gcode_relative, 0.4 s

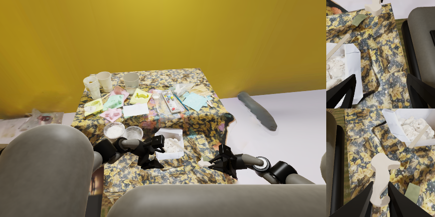R 368 -145 83, 15 81 -57, 98 -18 0, 19. L 376 64 121, -6 -76 -64, -100 6 1, 66. Base. Camera 61 61 740, 70 0 -71, 0 -100 0

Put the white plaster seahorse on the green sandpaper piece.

T1 G91 G1 X-8.3 Y-21.5 Z-39.0 A-0.1 B1.0 C-2.7 S4.6
T2 G91 G1 X3.0 Y16.7 Z9.5 A0.0 B-0.4 C0.0 S66.2
